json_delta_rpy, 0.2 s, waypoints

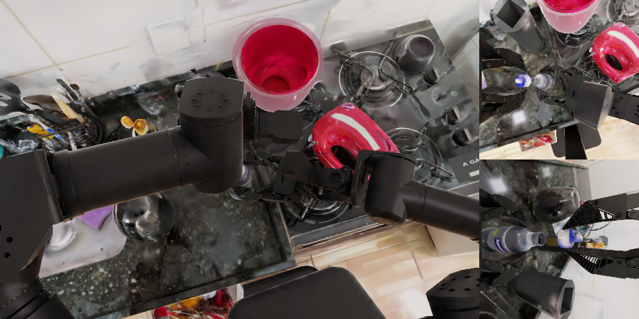R 394 -14 271, 47 75 -46, 85 -53 0, 52. L 396 -7 377, -1 -4 -100, -95 32 -1, 29. Camera 156 45 1170, 28 -8 -95, -28 -96 0

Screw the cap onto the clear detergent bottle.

{"right": {"rotation": {"roll": -0.1, "pitch": 0.0, "yaw": -0.1}, "grip": 0.11}, "left": {"position": {"x": -2.7, "y": -4.4, "z": -16.4}, "rotation": {"roll": 0.0, "pitch": 0.2, "yaw": 0.0}, "grip": 0.00}}
